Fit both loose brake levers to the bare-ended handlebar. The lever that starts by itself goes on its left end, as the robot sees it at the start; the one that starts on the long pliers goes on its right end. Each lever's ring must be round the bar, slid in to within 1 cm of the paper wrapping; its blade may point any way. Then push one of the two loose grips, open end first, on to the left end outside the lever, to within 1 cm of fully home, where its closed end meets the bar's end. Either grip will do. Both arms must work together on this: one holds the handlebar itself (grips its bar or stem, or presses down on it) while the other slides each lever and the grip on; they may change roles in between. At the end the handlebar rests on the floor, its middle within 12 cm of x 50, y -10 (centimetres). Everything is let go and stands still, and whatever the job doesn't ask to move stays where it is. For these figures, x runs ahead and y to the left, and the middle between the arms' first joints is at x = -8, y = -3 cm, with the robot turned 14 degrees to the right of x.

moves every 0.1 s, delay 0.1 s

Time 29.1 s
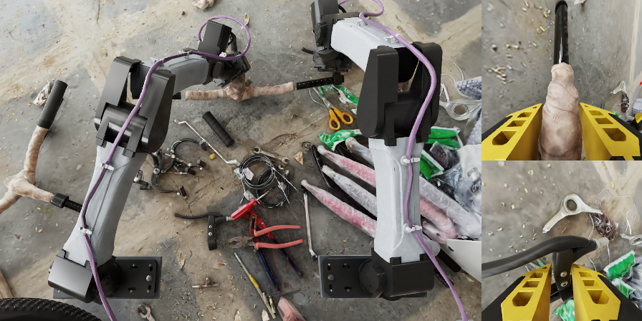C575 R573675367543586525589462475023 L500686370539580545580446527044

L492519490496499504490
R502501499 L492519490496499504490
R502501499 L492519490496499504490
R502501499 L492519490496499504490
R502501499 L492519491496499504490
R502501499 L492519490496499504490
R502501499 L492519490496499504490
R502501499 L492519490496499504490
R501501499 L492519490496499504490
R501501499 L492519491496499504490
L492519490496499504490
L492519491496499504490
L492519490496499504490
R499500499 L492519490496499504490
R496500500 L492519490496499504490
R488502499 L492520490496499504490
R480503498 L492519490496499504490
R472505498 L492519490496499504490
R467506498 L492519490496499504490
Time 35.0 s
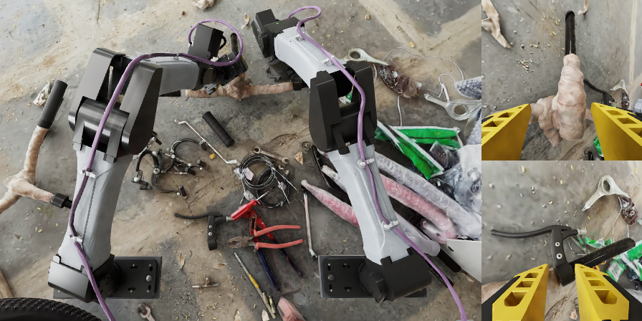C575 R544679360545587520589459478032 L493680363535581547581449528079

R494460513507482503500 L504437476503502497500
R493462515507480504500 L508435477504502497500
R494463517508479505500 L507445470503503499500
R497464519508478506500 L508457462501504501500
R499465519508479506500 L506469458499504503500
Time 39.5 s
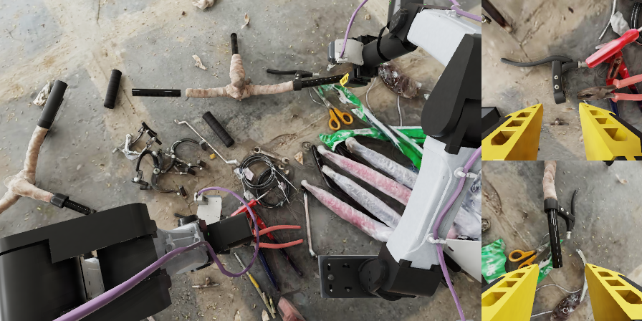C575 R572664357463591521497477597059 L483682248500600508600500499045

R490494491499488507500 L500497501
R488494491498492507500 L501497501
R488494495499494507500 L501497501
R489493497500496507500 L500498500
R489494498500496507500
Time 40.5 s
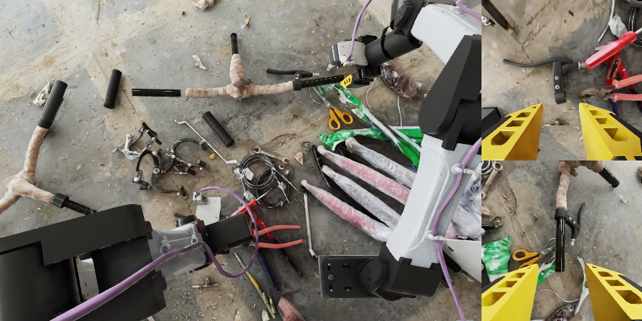C575 R570663355455588514486478596060 L483681249500600510600500499045

hold
hold
hold
hold
hold
R495513505500502499490 L506511507501500497500
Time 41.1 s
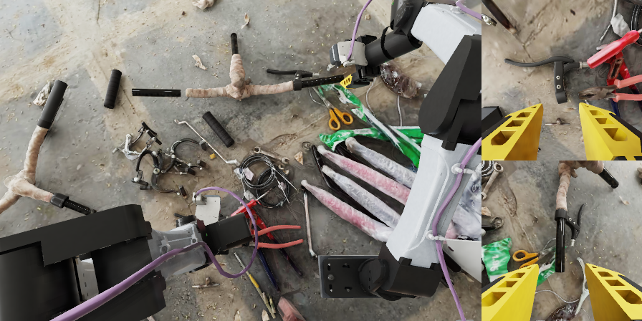C575 R569663355455588514486478596060 L482681249500600509600501499045

R490526509500504499490 L511522513502500495500
R491525510500504499494 L511522512502500495500
R489527510500503499500 L508526511502500496500
R487523510501502498500 L510523512502501496500
R489517512502502498500 L509522511502500496500
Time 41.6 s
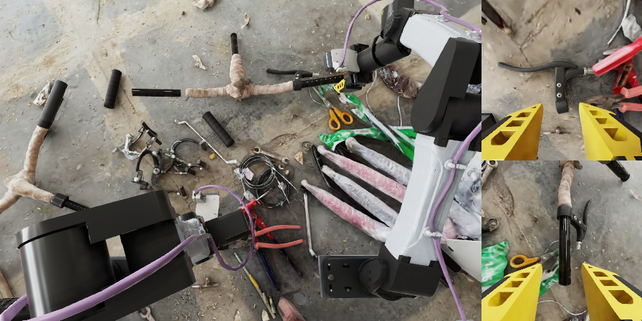C575 R568671355454588511488481597050 L482687251499600509600500502045

R490516512502502498500 L508520511501501497500
R492514512502503498500 L512517511502501496500
R493513511502503498500 L512516511502501496500
R494511510502502497500 L512515509502501497500
R494510509502502497500 L510514508501501497500
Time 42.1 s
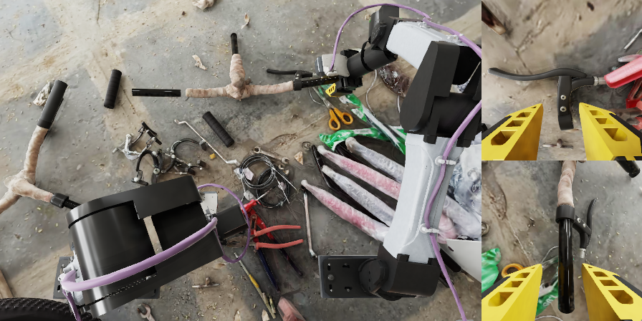C575 R564678356454588510488483598050 L480693252498600509600502504045

R494508509502502497500 L509513508
R495509509502502497500 L507513508501501498500
R495510508502501497500 L506513506500501499500
R496509508502501497500 L506512506
R497506507502501497500 L507510505
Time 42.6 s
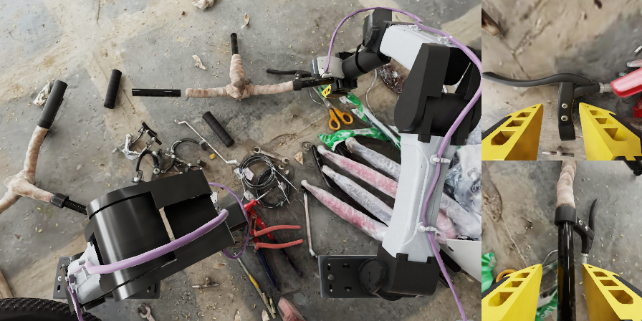C575 R562681356454588509488483598050 L480696253497600509600503504045

R499503508502502497500 L507508504
R499501508502502497500 L508507504501501497500
R499501508502502497500 L508507504501501497500
R499502507502501497500 L508507504
R499503506502501497500 L506505503
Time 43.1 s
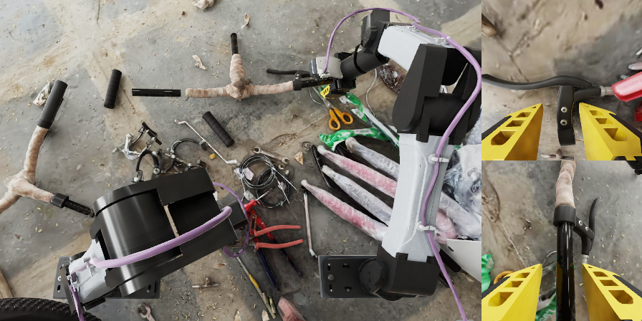C575 R562681357454588510489483598050 L480697254497600509600502505045

R500502504 L506503503
R501501503 L504501502
hold
hold
L499500498
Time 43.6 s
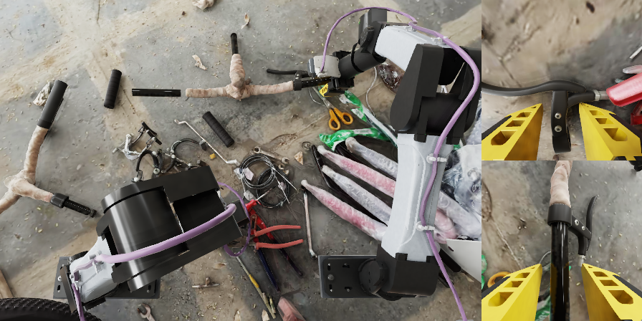C575 R561682358456589512489482598050 L482698255500600510600500504045

L499500498
hold
L499500498
L499500498
L499500499
L499500499
hold
hold
hold
L499500499
L499500499
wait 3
R500500499500500501460 L499500499500500501460
R500500499500500501460 L499500499500500501460
R500500499500500501469 L499500499500500501476
R500500500500500501479 L500500500500500500478
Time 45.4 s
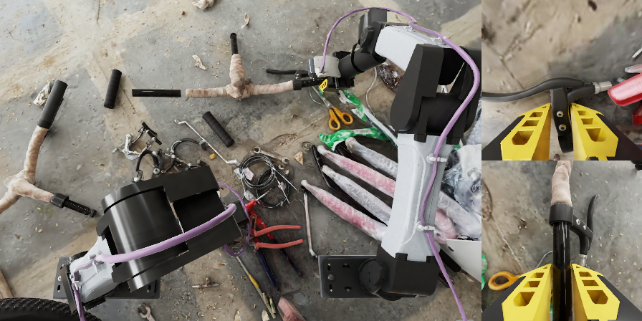C575 R562682358457589512489482598022 L481698255499600509600501504022

R500500499500500501479 L500500500500500500478
R499500499500500501479 L500500500500500500478
L493498500
L485495500
L482481497
L483466496
L488456495
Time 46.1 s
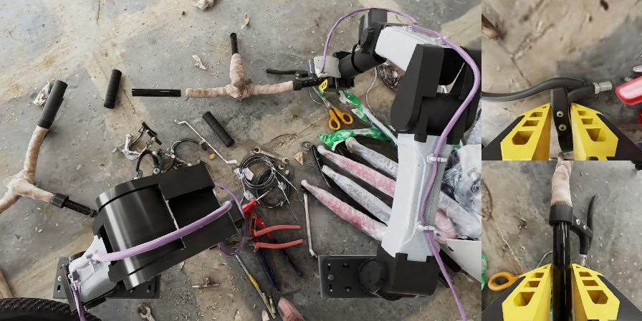C575 R562682358456589512489482598022 L478696254498600509600502505022

L490454501
L483457504
L475466502499501503490
L468470505498502505490
L465472509497503505490
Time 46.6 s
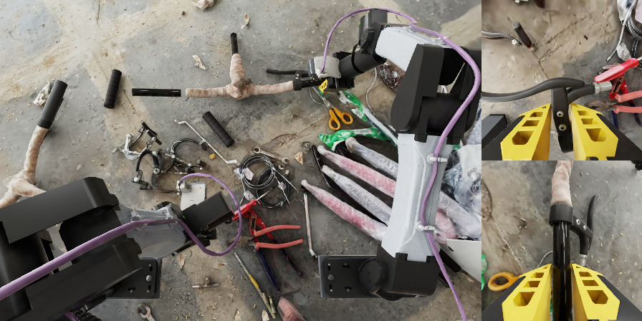C575 R562682358456589512490482598022 L475680257503599512600496506022

L463471514497503504490
L473479507498505503490
L474482507497507503490
L473483511497507503490
L471480519498505502490
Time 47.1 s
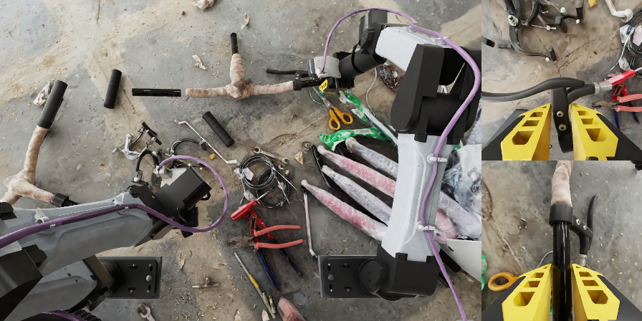C575 R562682358456589512490482598022 L465671263500599510600500508022

L478479529501507501490
L484479536503509501490
L487482538503510501490
L488486540504510502490
L488491541504511503490
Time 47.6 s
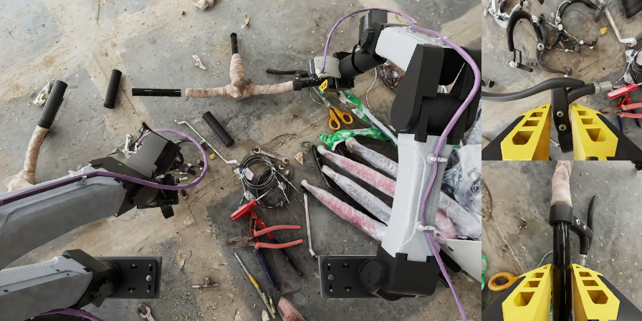C575 R562682358456589512490482598022 L455665275497599511600502508022

L488495542504510504490
L487495546505510505490
L487494550506509505490
L486493552507509506490
L486493553508508506490
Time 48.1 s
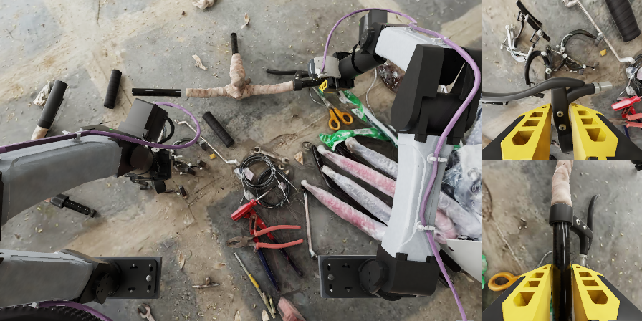C575 R562682358456589512490482598022 L451664290495599512600505501022

L485494552508508506490
L485494553508508506490
L484493554508508507490
L484492556509507507490
L484492555509507507490
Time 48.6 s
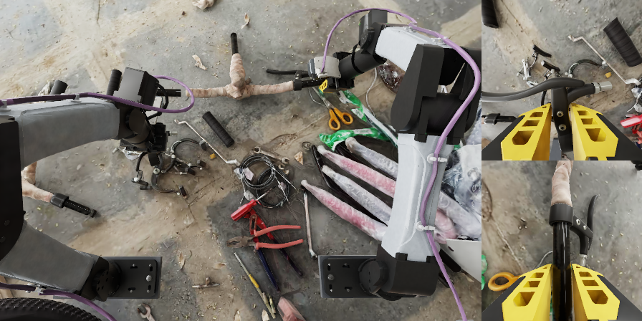C575 R562682358456589512490482598022 L446664307492598517599510494022

L482493554508507507490
L481494553508507507490
L480494553508506507490
L484493539507505506490
L478496534506505505490
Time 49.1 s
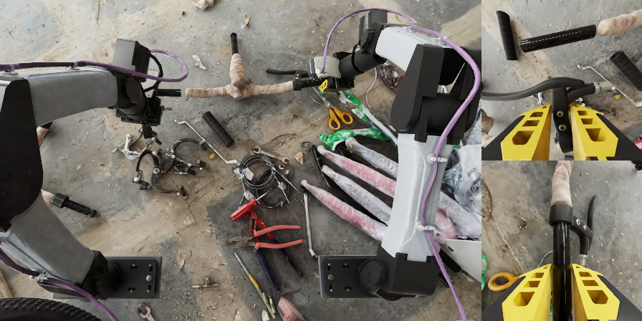C575 R562682358456589512490482598022 L441664325488597523598515489022

L473498530506505505490
L472499530506504505490
L473499524506503504490
L477498521507503503490
L479497519507503502490
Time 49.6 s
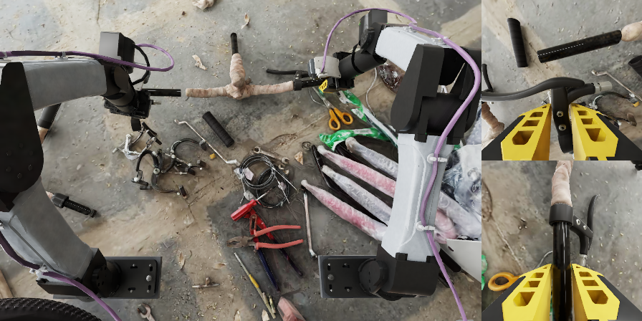C575 R562682358456589512490482598022 L432667329486596522597518486022

L481497519508502502490
L484498517507502502490
L488498516507502501490
L489499515507502501490
L489499514506502501490
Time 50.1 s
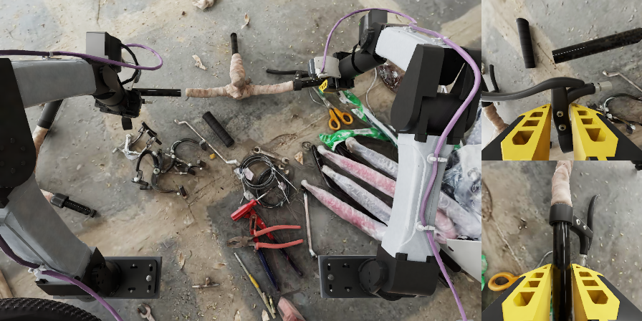C575 R562682358456589512490482598022 L426667330484596523597519486022

L488500513506502501490
L490500512506502500490
L493499512506502500490
L496499512506502500490
L498499511505502500490
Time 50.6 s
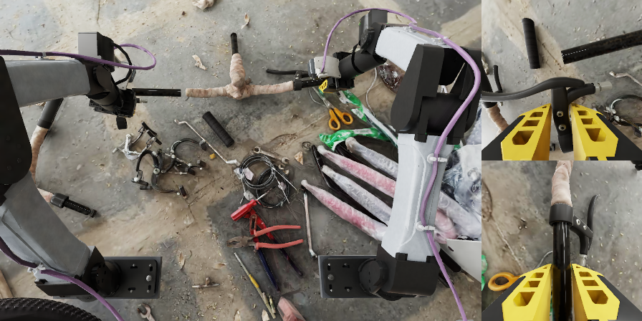C575 R562682358456589512490482598022 L423668331483596524597520486022

L499499511505502500490
L499499510505501500490
L499499509505501500490
L499499507504501500490
L499500503
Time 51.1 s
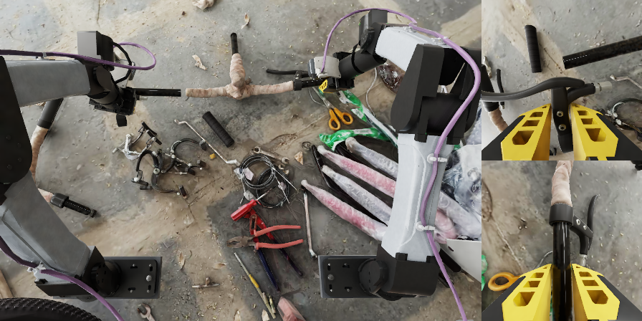C575 R562682358456589512490482598022 L423667333483595527597521486022

hold
hold
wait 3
L495500507501492497490
L490501515502485494490
L485501523503478491490
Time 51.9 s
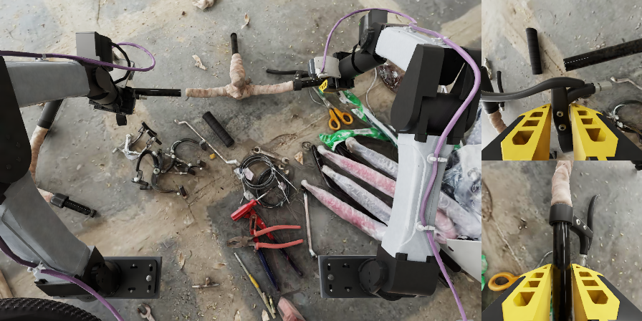C575 R562682358456589512490482598022 L422668334484595529597520487022

L484498528505474490490
L484496528505473489490
L486498526503473489490
L491499518501480491490
L493503515501480491490
